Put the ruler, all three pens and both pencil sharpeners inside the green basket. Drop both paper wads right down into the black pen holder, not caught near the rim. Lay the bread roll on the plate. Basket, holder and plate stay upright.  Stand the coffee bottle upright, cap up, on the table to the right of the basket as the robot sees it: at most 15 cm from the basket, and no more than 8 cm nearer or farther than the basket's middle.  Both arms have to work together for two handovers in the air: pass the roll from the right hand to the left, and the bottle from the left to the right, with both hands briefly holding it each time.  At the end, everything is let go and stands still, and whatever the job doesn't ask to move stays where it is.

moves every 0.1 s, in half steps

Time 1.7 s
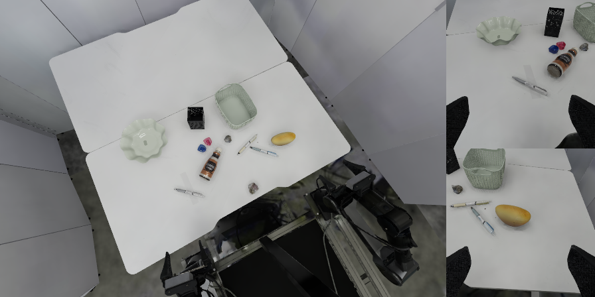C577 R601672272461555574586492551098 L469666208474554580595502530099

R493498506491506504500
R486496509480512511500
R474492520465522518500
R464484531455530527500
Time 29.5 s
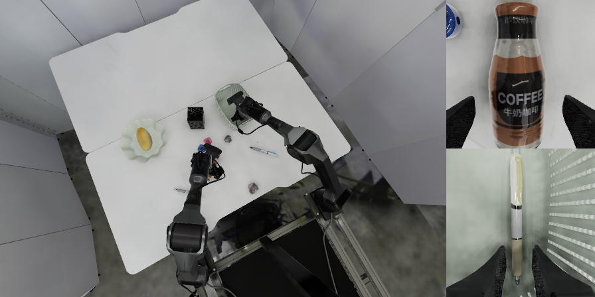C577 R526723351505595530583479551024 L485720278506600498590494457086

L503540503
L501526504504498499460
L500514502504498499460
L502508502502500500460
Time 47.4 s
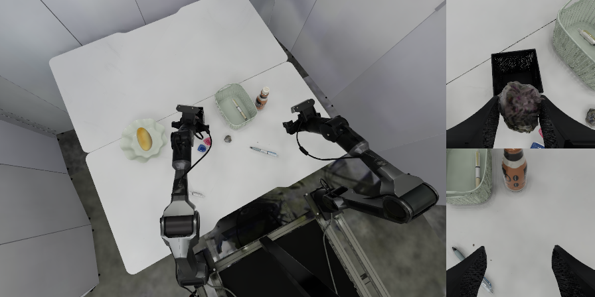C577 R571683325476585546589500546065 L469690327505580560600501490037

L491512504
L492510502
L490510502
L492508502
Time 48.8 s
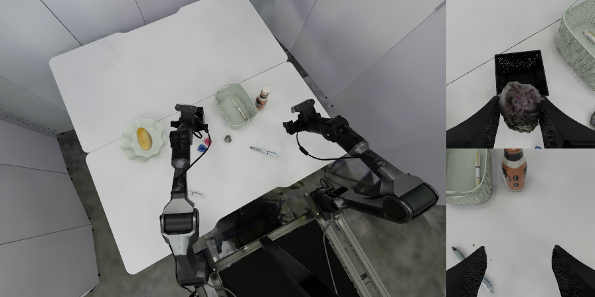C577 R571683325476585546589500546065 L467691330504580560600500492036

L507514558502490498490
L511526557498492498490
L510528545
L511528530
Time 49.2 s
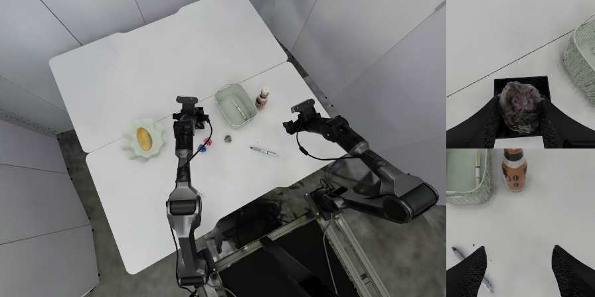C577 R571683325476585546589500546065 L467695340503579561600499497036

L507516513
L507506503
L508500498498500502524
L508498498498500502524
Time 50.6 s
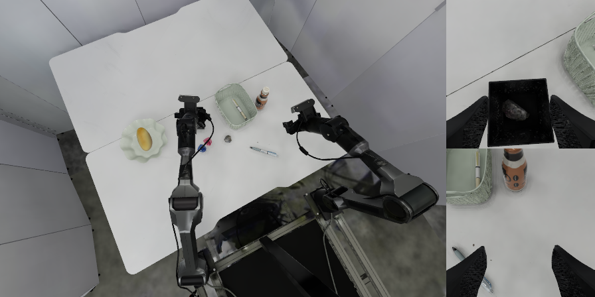C577 R571683325476585546589500546065 L469696340502580560600500497059

L513456477
L526456470500502500500
L552488457498504498500
L573520451496508499500
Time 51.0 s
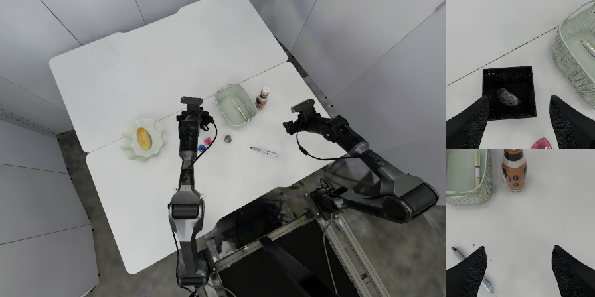C577 R571683325476585546589500546065 L474692334503582557600500495059

L592546442494508499500
L602556436494510499500
L606558433495508497500
L606556435495508497500
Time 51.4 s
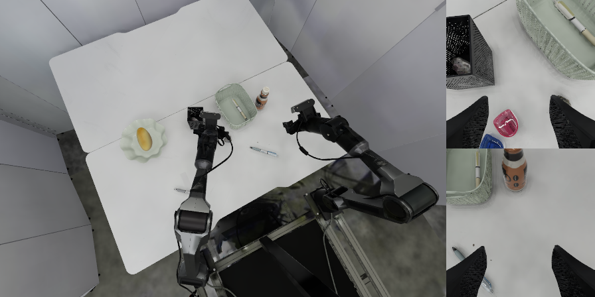C577 R571683325476585546589500546065 L491703321506587550599499490059

L595550441496508499500
L588546445496508499500
L567532460
L548520475502504498500
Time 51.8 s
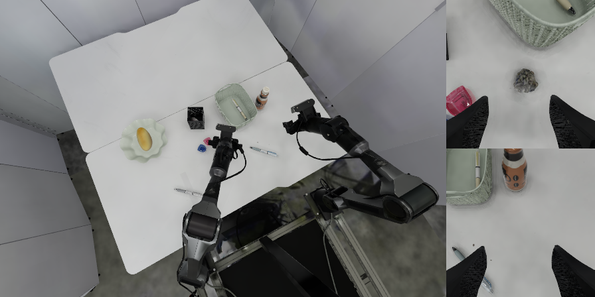C577 R571683325476585546589500546065 L505711311508589545599499486059

L525506492
L511496502
L503492505
L501492506
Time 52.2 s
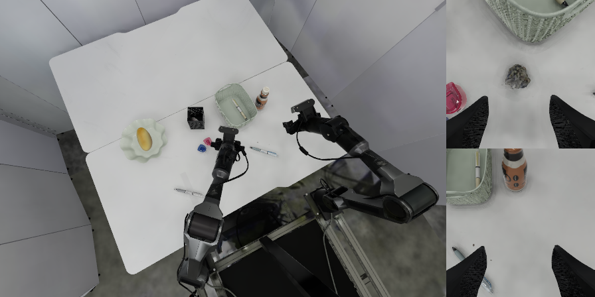C577 R571683325476585546589500546065 L507712310508589545599498485059

L501492506
L501492506
L501494506
L501498504
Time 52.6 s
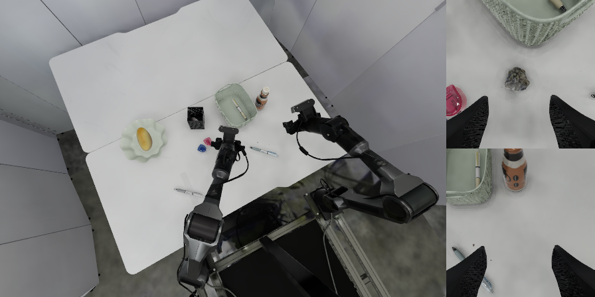C577 R571683325476585546589500546065 L507712310509588546599498485059

hold
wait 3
L500516508
L500530516
L500552529
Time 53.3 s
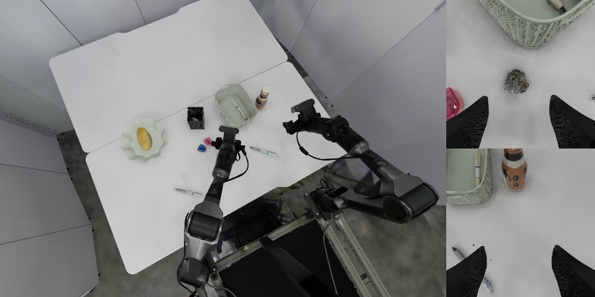C577 R571683325476585546589500546065 L508714311509588547599498485059

L499568539
L499564539
L497554533
L496538528
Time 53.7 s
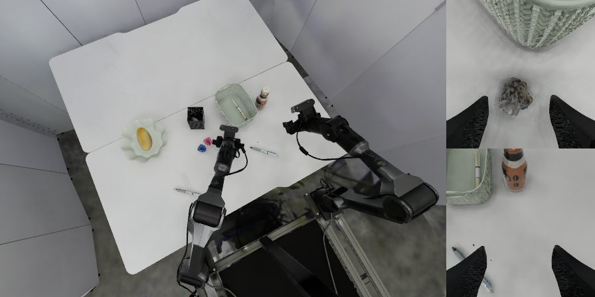C577 R571683325476585546589500546065 L508724316509588546599498485059

L497528523
L496516517
L494508512
L496504509500500500460
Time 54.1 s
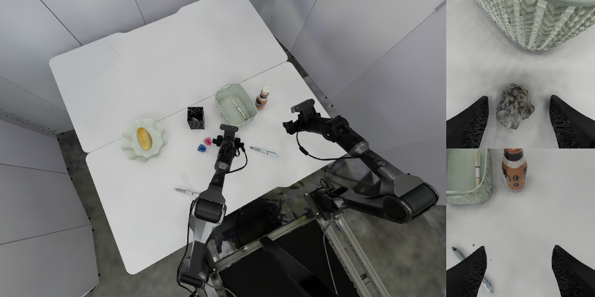C577 R571683325476585546589500546065 L508726318509588546599498485052

L495504507500500500460
L495504507500498500460
L493506506500498500474
L495504503500498500474
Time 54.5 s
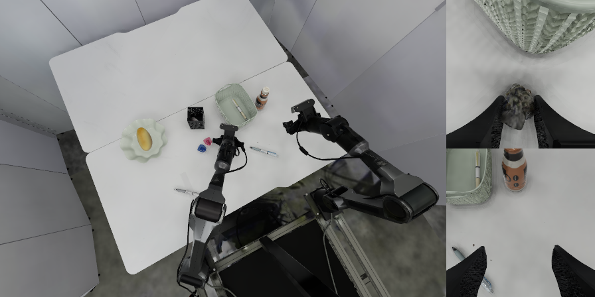C577 R571683325476585546589500546065 L508726319509588547599498485027

L496502501500500500474
L498480500
L500458500
L500434498
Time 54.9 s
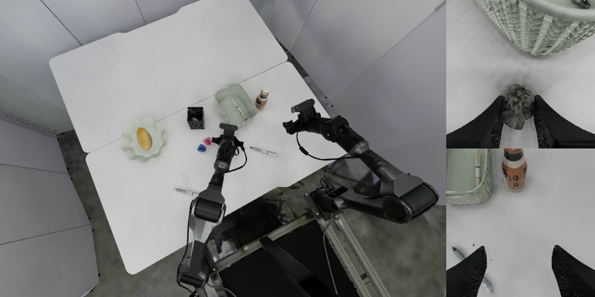C577 R571683325476585546589500546065 L507724319509588547599498485027

L499412496
L501430496
L501460496
L503484493
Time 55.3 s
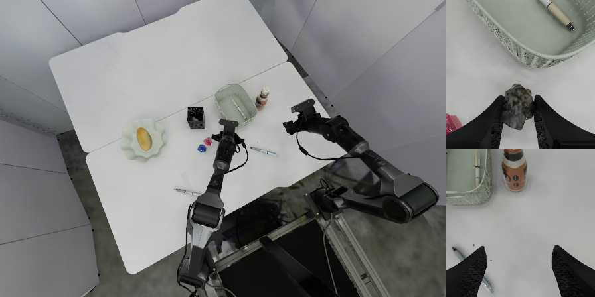C577 R571683325476585546589500546065 L507715320509587548599498485027

L502494491
L503494493
L503494493
L503494495
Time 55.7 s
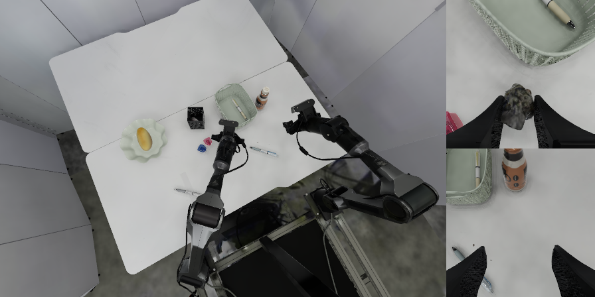C577 R571683325476585546589500546065 L507715319509588547599498485027

L503494495
L502496498
hold
L502502498
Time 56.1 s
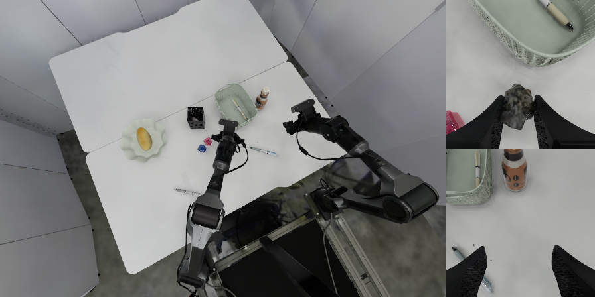C577 R571683325476585546589500546065 L507714319509588547599498485027

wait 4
L482490504502498500490
L465478508502496502490
L428454518506494501490
L399436527510490500490
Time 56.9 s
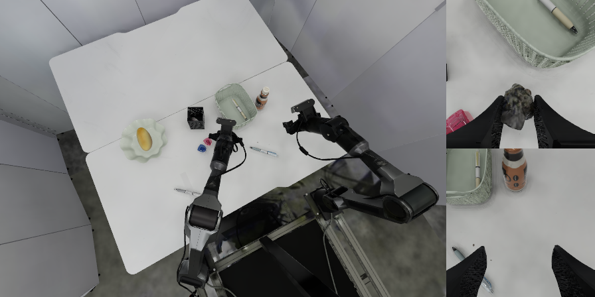C577 R571683325476585546589500546065 L502710320508587548599498486027

L378422534515488501490
L371414537515488501490
L375412536515488501490
L379414536515490501490
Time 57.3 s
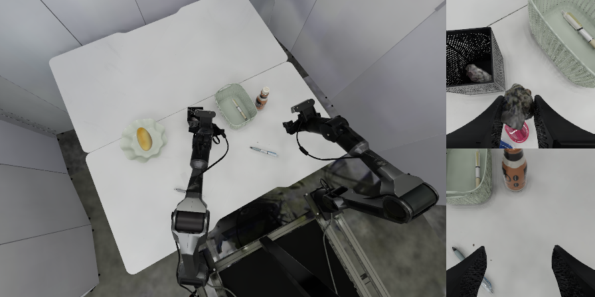C577 R571683325476585546589500546065 L482697325504584555600499493027

L400436539513492501490
L418456543510492500490
L449494555506494501490
L471530564
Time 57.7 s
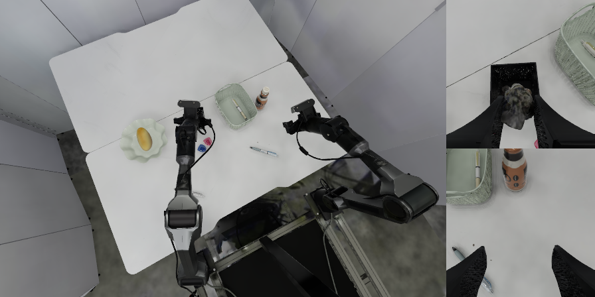C577 R571683325476585546589500546065 L470689334502580561600500497027

L486544556
L491544543
L491526525
L491510512
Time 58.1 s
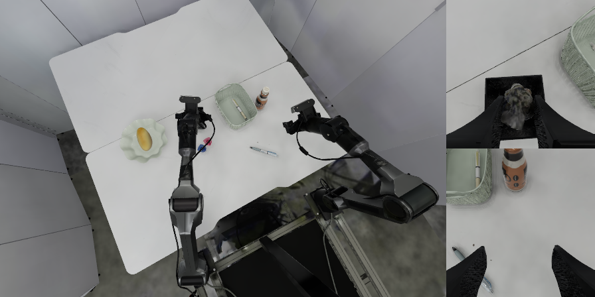C577 R571683325476585546589500546065 L470696340502581559600500497027

L491502506502498500524
L491500506502498500524
L491502506502498500519
L491502506
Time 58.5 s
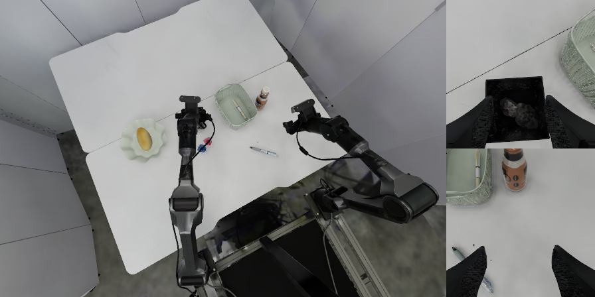C577 R571683325476585546589500546065 L470696340502580559600500497050

L491502504
L493502504
L497500503
hold
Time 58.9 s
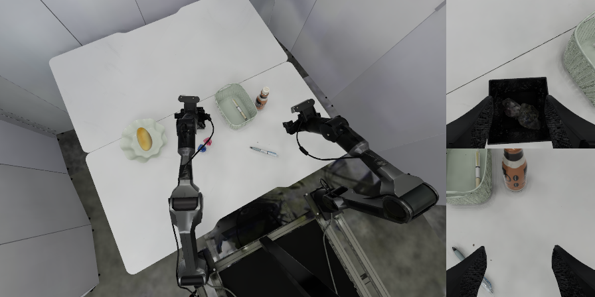C577 R571683325476585546589500546065 L468696340502580559600500497050

hold
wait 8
R492512492497492497500 L501478494
R483524481494484493500 L499456486
R472546465489468488491 L491442461500496500500
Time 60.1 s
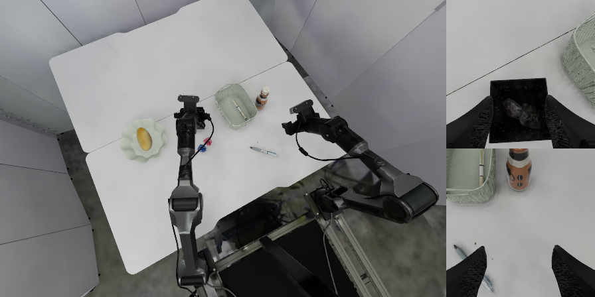C577 R569684324474586545586499551063 L468694340502580560600500497050

R464566451484456483491 L482436438500492500500
R455582438481446478488 L470454412500486500500
R452588433478442474492 L459472403502482500500
R452590431478440474488 L447482385502476502500
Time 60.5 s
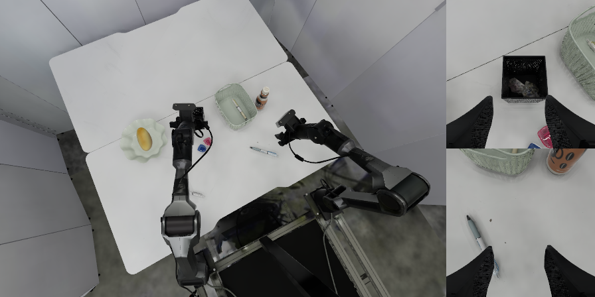C577 R561695315473592528567497574047 L466686325499580560600499504050

R453590429478438474491 L442484372502474502500
R458582434480444476491 L440482362502472502500
R464574439481450480494 L439480358504472501500
R473556455486462485495 L438482354504470501500
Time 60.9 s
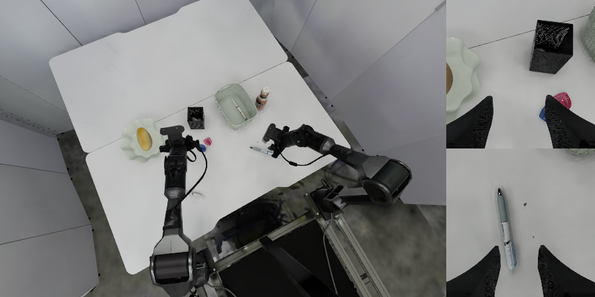C577 R555708304479597511541499591036 L456683302489580560598499519050

R479540470489472488500 L438484352502470502500
R486520485494484493500 L440484352502472502500
R492510494495492497500 L440486352502472502500
R498504498 L442486351502472502500
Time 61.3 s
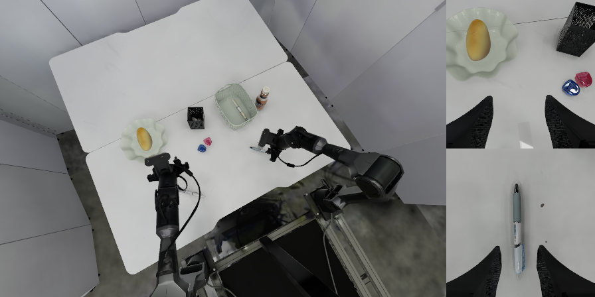C577 R553711301482598506532500595034 L447679278479578559594499535050

R498504498 L444488351500472502500
R500504500 L444488351500472502500
R500504500 L445492346498472502500
L450496351496474501500
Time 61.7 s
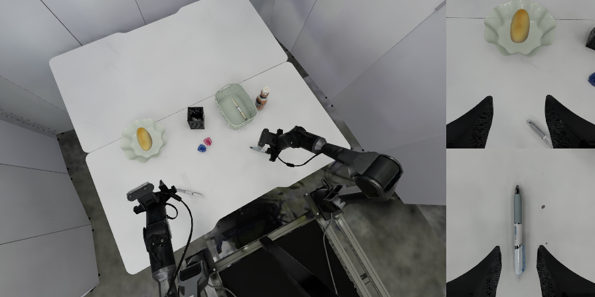C577 R552712301482598505532501595034 L436675254468576557586499550050

L458500360494478499500
L471504392493484497500
L484508420495490497500
L496512454495496497500
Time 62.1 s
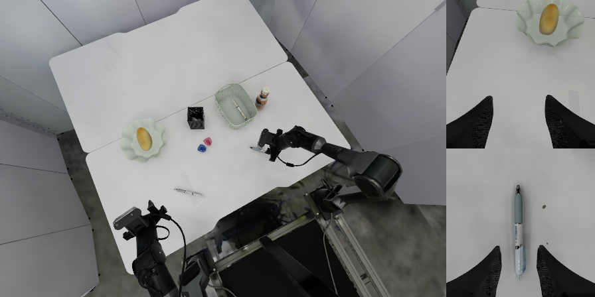C577 R552712301482598505531501595034 L430673238462575554581499559050

L504514474495498495500
L507514486495500495500
L508514488495500495500
L508512490495500497500
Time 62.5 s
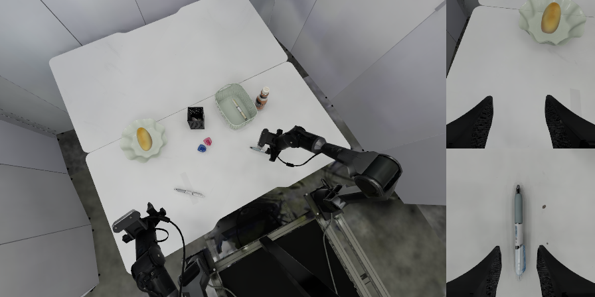C577 R552712301482598505531501595034 L430673237462576554581499559050

L508512490
L506510490
L503508493
L501504496
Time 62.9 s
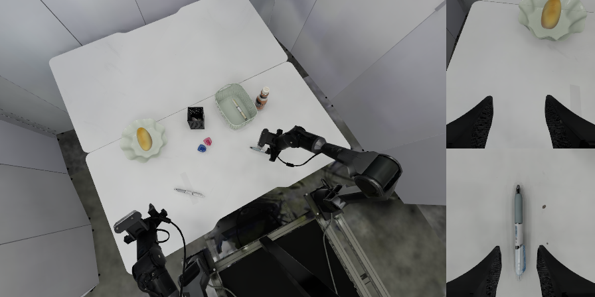C577 R552712301482598505531501595034 L431674236463577552581499559050

hold
hold
hold
hold
R496518501
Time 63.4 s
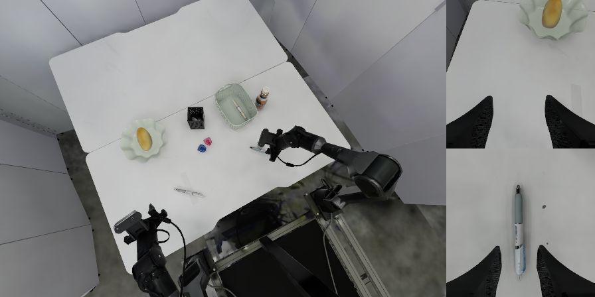C577 R552712301482598505531501595034 L431675236463577552581499559050

R492534502
R488556503
R484572504
R486570501
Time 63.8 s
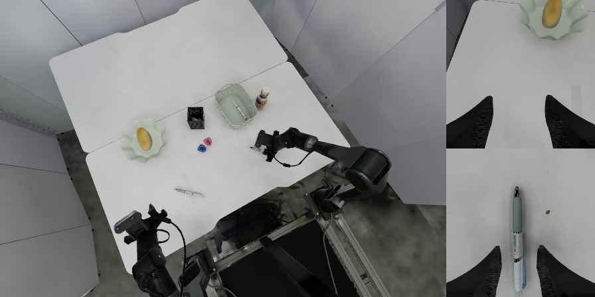C577 R550721302482598504532502595034 L431675236463577552581499559050

R490562500
R492546500
R496536499
R500522498
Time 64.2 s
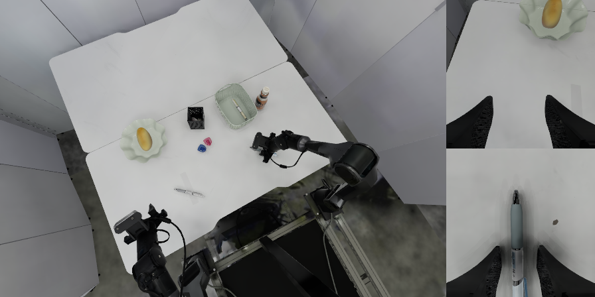C577 R549727302482598504532502595034 L431675236463577552581499559050

R501512496
R503512495502500500466
R503512495502500500466
R506512492500500498481
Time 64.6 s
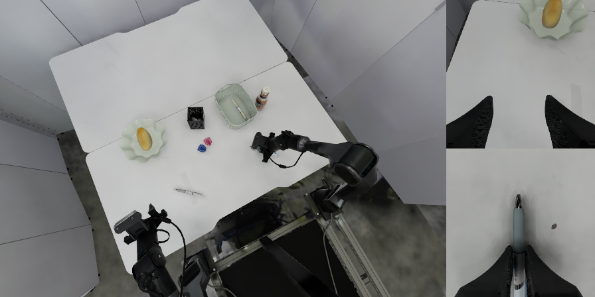C577 R548727303481598505532501595010 L431675236463577552581499559050

R508512492500500498490
R506500492500500498490
R508488492500500498490
R508464492
R508440492
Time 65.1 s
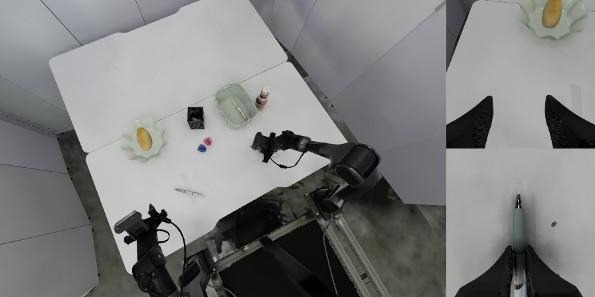C577 R549725302481598505532501595010 L431675236463577552581499559050

R505430495
R500432500
R498452502
R498472502
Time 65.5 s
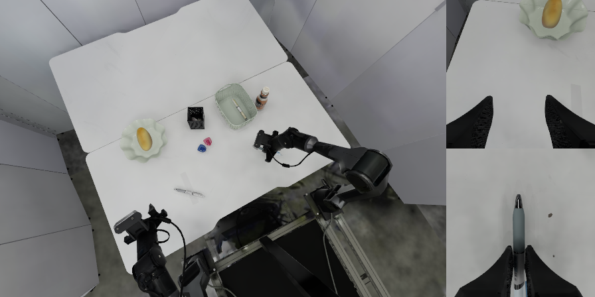C577 R549717301482598504532502595010 L431675236463577552581499559050

R499484504
R499486504
R497486505
R497486505
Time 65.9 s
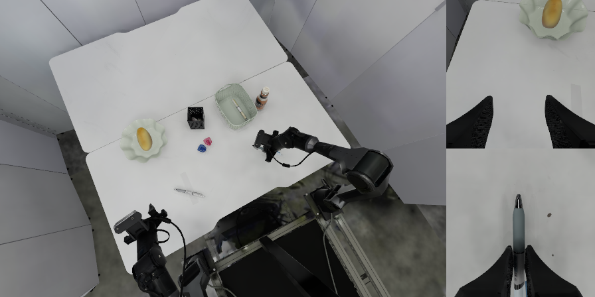C577 R549716301482598504532502595010 L431675236463577552581499559050

R497490505
R498494502
hold
hold
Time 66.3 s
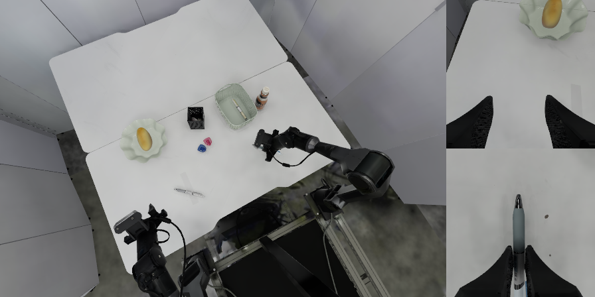C577 R549715302482598505532501595010 L431675236463577552581499559050

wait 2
R487482517498508502490
R475466532499516506490
R454440562501530512490
R442424581502542516490
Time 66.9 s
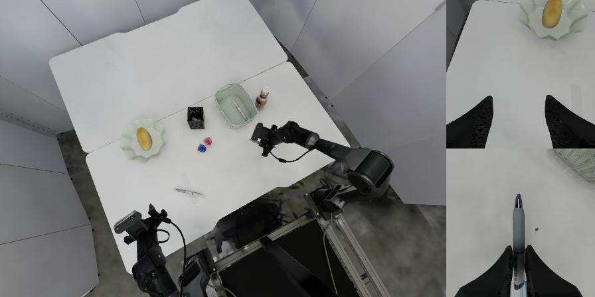C577 R543707308477597508540502592010 L431675236463577552581499559050

R432418599500552518490
R428422607498556519490
R425436613499560521490
R422446618499562521490
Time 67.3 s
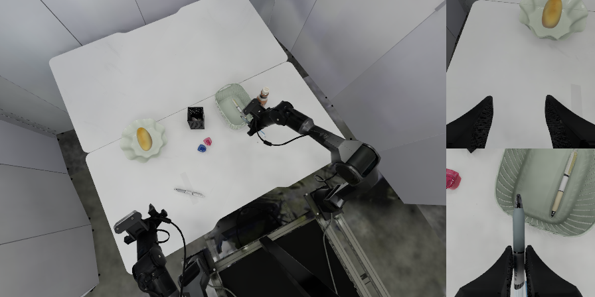C577 R528693326469593518566507575010 L431675236463577552581499559050

R419468623499564523490
R418484625499566523490
R431518610496558517490
R443544593495548513490
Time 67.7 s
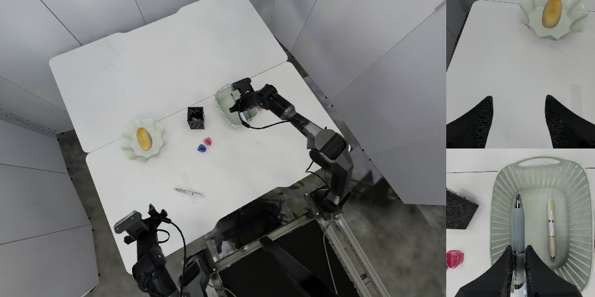C577 R514690346467589530586516548010 L431675236463577552581499559050

R461594564490534502490
R474630547486524493490
R488640527485514489490
R499632515487508489490
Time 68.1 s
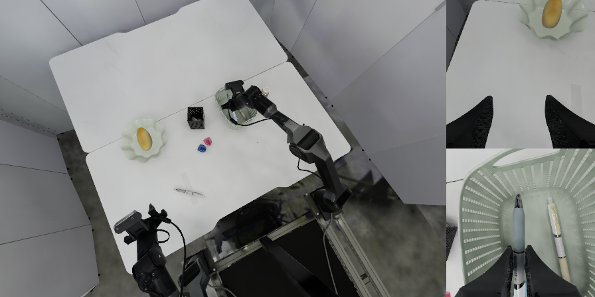C577 R509710353473592528592516535010 L431675236463577552581499559050

R504600507492504494490
R500572508
R498538511
R500522508
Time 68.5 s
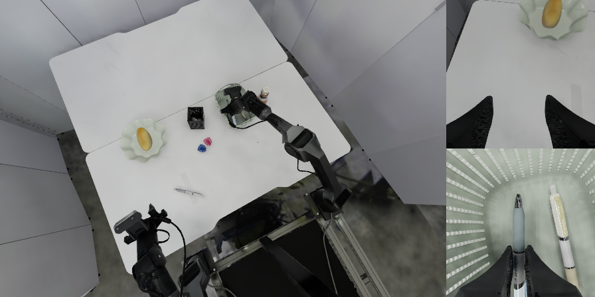C577 R509720353475593526593515534010 L431675236463577552581499559050

R503516505500500500516
R503516505500500500516
R503514503500500500511
R502512502
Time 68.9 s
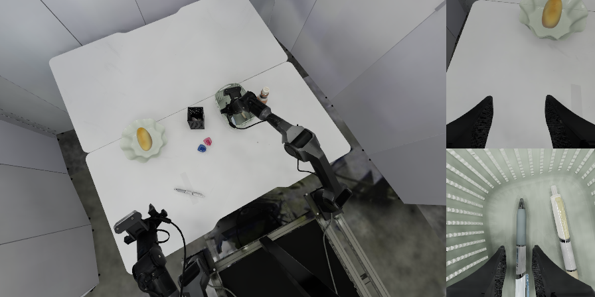C577 R509721354475593526593515534024 L431675236463577552581499559050

R502510502
R502506502
hold
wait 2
R502478500502500502500
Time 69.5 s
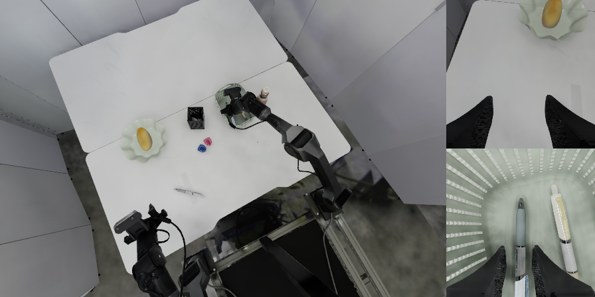C577 R509722354475593526593515534024 L431675236463577552581499559050

R502454500
R502412498508500506500
R500372498512500509500
R489364478513500513500
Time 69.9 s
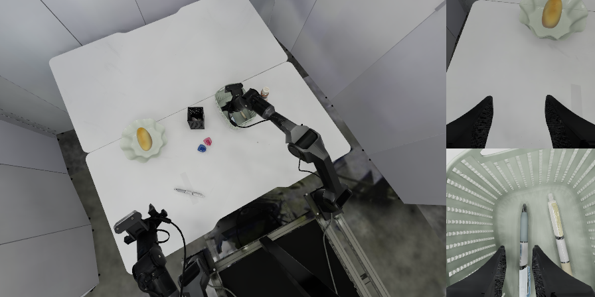C577 R509710354472591530592517535024 L431675236463577552581499559050

R482378455513500511500
R465420416510498510505
R443452386510496510505
R431480366508496508505
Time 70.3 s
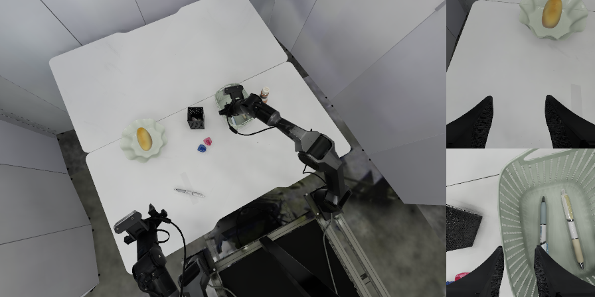C577 R504698341468588534591519536029 L431675236463577552581499559050

R427498361506498509500
R432508362506498509505
R432510364506498509500
R432510364506498509505
